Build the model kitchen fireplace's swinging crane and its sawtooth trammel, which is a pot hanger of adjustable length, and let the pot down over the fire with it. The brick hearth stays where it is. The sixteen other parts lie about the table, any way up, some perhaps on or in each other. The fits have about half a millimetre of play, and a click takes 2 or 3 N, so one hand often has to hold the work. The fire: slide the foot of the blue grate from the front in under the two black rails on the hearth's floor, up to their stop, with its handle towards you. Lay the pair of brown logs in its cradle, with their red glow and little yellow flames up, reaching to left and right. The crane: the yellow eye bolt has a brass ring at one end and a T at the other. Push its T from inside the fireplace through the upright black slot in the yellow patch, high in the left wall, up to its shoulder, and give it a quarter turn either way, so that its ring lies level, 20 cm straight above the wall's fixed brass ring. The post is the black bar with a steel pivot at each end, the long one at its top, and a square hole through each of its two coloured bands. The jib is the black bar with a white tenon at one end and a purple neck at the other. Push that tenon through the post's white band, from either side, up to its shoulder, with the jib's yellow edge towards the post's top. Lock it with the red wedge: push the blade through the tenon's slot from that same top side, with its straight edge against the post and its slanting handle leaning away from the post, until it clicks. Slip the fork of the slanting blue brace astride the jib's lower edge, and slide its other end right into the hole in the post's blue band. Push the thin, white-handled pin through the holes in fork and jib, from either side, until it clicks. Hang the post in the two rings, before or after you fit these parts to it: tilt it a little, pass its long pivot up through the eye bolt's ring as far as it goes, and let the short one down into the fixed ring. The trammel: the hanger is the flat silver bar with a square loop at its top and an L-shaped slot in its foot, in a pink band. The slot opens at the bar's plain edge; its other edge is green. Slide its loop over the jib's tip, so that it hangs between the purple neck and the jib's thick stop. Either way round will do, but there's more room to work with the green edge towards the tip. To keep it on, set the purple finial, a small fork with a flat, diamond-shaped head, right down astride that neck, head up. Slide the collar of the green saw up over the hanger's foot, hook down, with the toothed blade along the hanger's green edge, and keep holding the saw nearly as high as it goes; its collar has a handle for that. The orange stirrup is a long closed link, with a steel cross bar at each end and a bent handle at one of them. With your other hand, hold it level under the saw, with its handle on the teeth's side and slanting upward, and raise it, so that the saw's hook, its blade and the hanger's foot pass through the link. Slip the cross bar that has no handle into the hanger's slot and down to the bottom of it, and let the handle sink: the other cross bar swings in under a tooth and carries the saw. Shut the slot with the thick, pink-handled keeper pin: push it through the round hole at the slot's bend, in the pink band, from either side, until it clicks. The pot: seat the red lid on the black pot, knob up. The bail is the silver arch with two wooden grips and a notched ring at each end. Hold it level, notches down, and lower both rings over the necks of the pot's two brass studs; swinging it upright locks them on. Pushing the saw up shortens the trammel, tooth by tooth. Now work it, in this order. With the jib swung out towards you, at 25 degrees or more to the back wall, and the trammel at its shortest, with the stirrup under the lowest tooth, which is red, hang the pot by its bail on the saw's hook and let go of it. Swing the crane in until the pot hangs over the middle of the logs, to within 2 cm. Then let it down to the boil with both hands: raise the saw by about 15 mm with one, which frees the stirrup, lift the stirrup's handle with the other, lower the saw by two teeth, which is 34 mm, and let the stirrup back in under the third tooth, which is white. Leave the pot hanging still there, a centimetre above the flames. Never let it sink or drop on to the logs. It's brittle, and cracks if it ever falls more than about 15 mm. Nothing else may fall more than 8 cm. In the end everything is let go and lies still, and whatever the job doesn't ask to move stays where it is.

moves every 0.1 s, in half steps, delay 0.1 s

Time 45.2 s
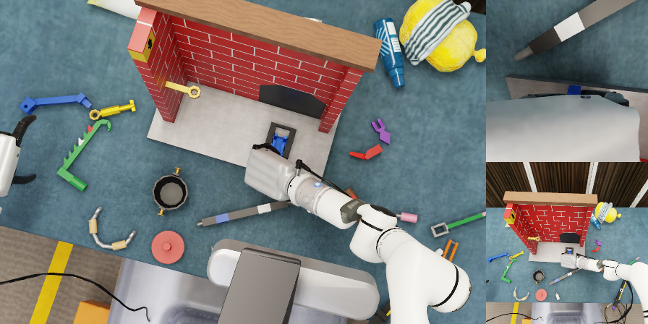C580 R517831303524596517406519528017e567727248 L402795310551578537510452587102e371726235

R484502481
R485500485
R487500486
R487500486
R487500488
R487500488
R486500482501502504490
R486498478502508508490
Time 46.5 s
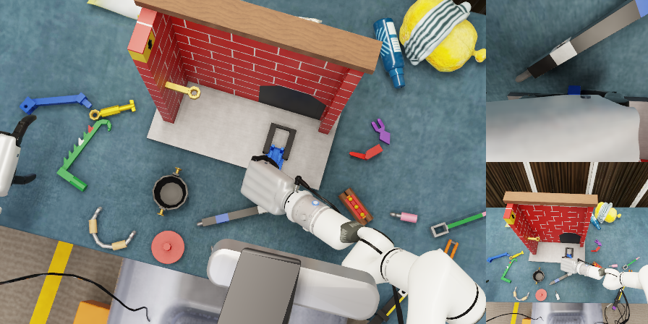C580 R515831297520596518407513536017e574731243 L402795310551578537510452587102e371726235

R500500500500500500490
R503498505505500497490
hold
hold
hold
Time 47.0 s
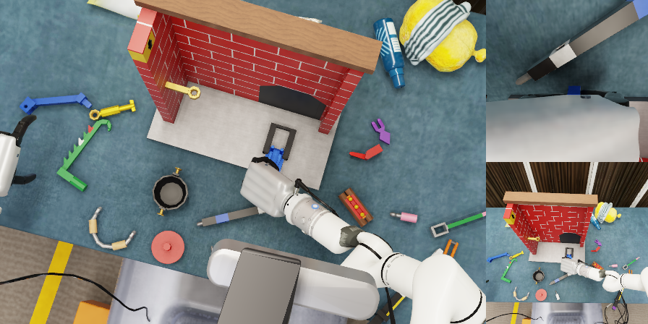C580 R515831297520596518408512536017e576732242 L402795310551578537510452587102e371726235

hold
R499498494
R497498486
R497498486
R495498487
R495498487
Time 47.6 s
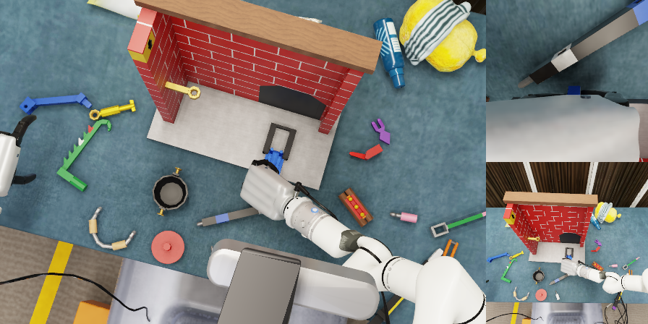C580 R515831295520596518408512537017e577733241 L402795310551578537510452587102e371726235

R495498485
R495498483
R493498483
R493498487
R495498493
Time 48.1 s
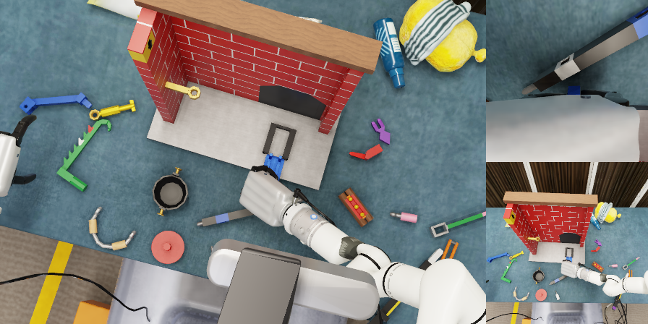C580 R515831292521596518408513537017e578733240 L402795310551578537510452587102e371726235

R495498497
R495498497
R495498497
R496498499
R496498499
R496498499
R496498499
R496498499
R496498499
R496498499
R496498499
R496498499
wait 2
R494496499499500504490
R491494498496502511490
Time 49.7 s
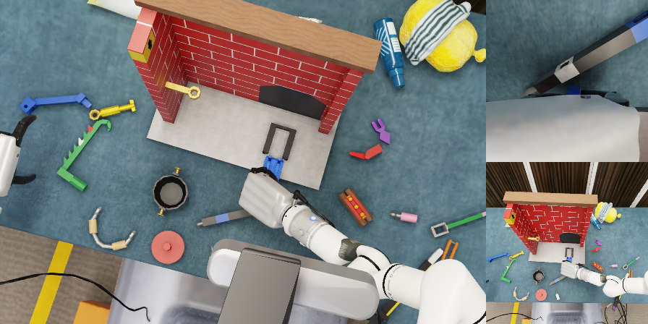C580 R514831291520597517408512537017e578733240 L402795310551578537510452587102e371726235

R494496501498504511490
R497498505500504508490
R495502507501502506490
R500504508504500501490
R502504510
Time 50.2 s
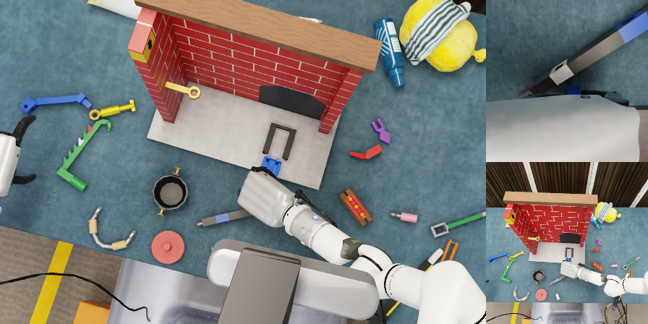C580 R513831291513598515408507539016e578734240 L402795310551578537510452587102e371726235

R504502511
R505500513
R505500513
R503500514
R503500516
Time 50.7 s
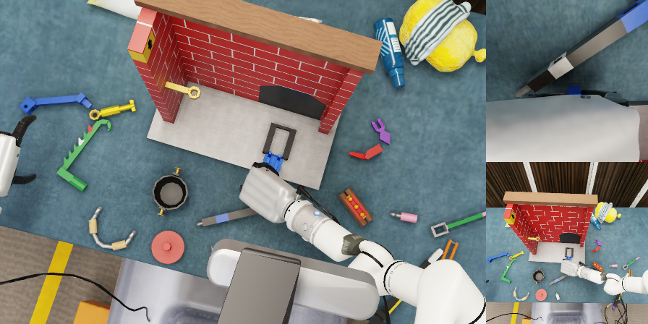C580 R514831294513598516408506539016e577735240 L402795310551578537510452587102e371726235

R503500516
R500500500500500500490
R500500500
hold
hold
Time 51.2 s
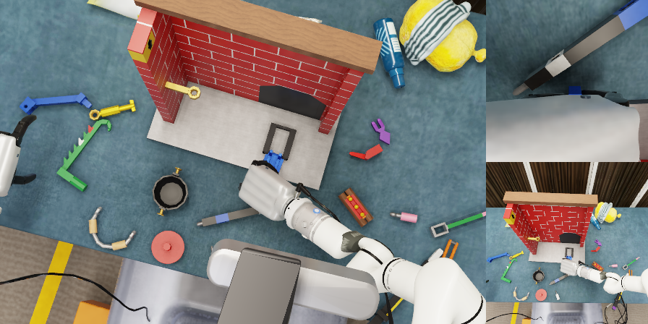C580 R513831294513598515408506539016e577735241 L402795310551578537510452587102e371726235

hold
R504500501500496500490
R506500501500494500490
R508502498502490498490
R508500498502490498490
R508500498502490498490
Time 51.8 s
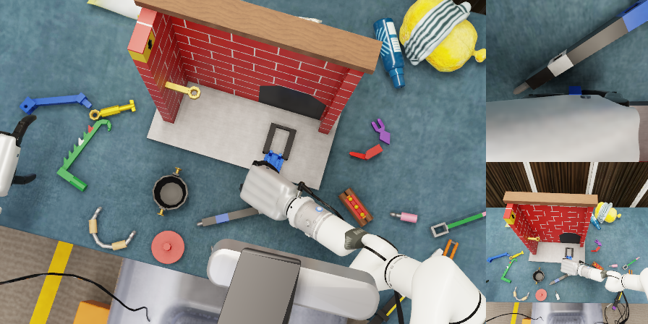C580 R514831294511598515407505535015e576734242 L402795310551578537510452587102e371726235

R508502498502492500490
R506502501502494500490
hold
hold
R500500500
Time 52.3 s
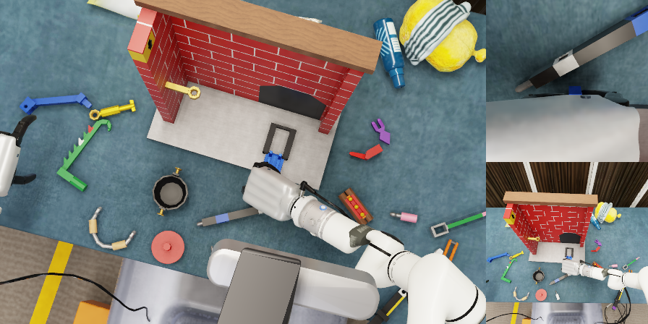C580 R514831294511598516405505531015e575733243 L402795310551578537510452587102e371726235

hold
hold
R502498500
R502498498
hold
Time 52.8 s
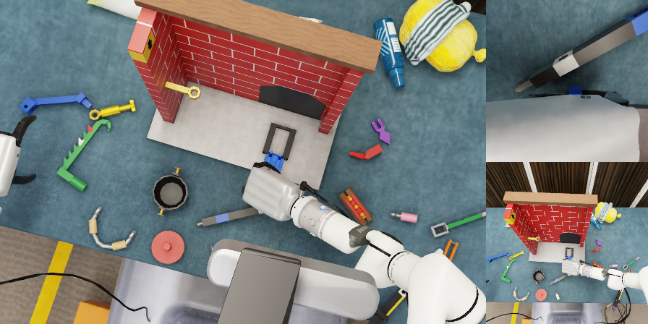C580 R514831294511598516405506531015e575733243 L402795310551578537510452587102e371726235

hold
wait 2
R500498502501500504490
R500498502502500508490
R500498502504500507490
R500500502504500507490
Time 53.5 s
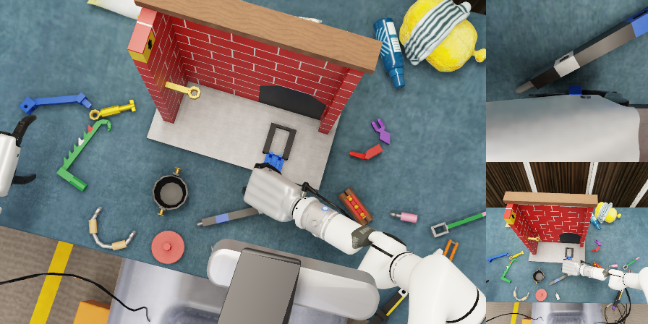C580 R515831293508598516405503531015e575733242 L402795310551578537510452587102e371726235

R501500506501500506490
R502498512
R503498516
R505498517
R506498519
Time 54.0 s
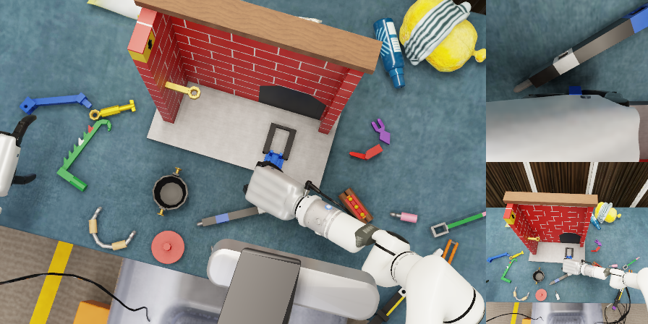C580 R515831295505599516405500531015e575735242 L402795310551578537510452587102e371726235

R500500500
R500500500
hold
R501498504
hold
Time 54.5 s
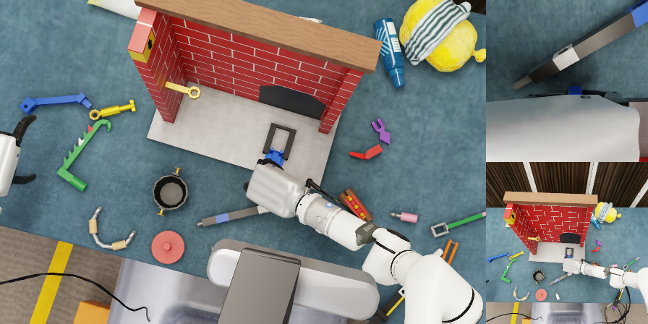C580 R515831295505598517405500531015e574735242 L402795310551578537510452587102e371726235

hold
R502500508498498500490
R503500514
R505502515
R505502515
R500500500
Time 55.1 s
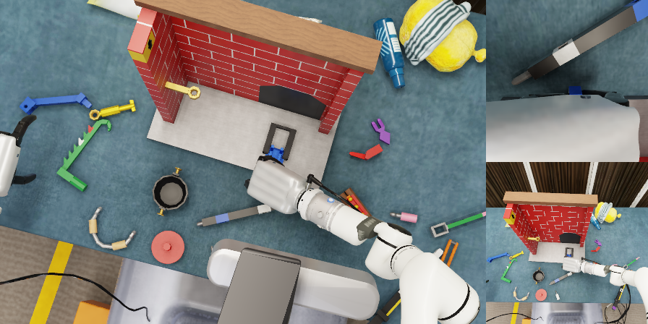C580 R516831297504599516405499530015e573735243 L402795310551578537510452587102e371726235

R500500500500500500490
hold
hold
hold
hold
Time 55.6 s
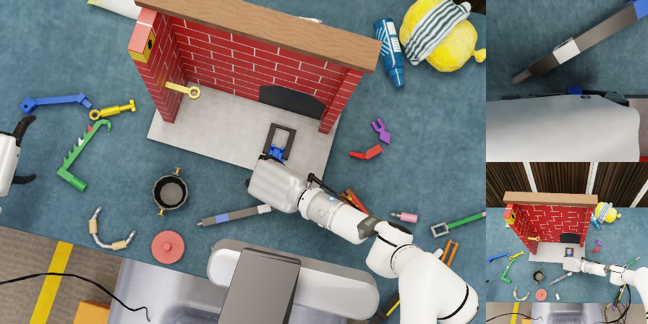C580 R516831297504599516405499530015e572735243 L402795310551578537510452587102e371726235

R496500501502500500514
R494502501502500500509
R488502502502500500518
R484502499504498499513
R482502500504498499508
R481502498
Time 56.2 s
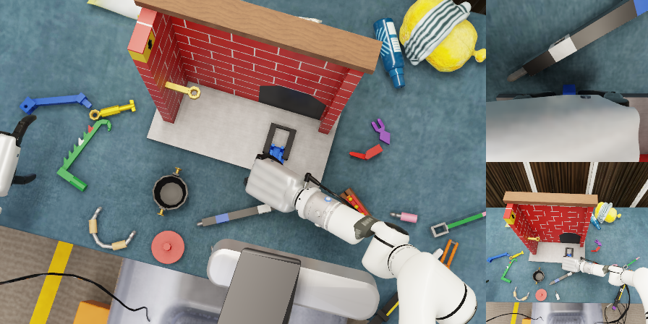C580 R515832298506598519404500529028e572736243 L402795310551578537510452587102e371726235

R489502498
R491500498
R496500499500498500493
R496502499500498500493
R496504499500498502487
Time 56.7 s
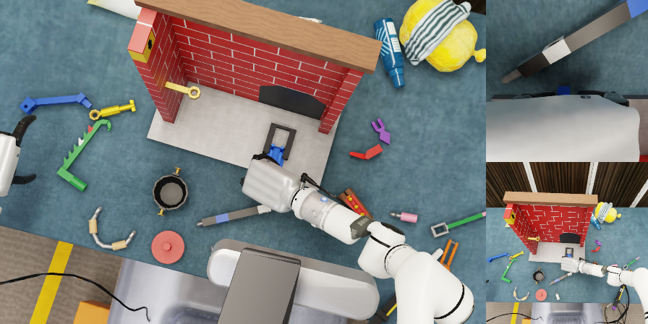C580 R513832299506598519404500529028e571737243 L402795310551578537510452587102e371726235

R493504497500500502490
R495502497500500500482
R495500497498500500486
R495500497498498500489
R495500497500498502489
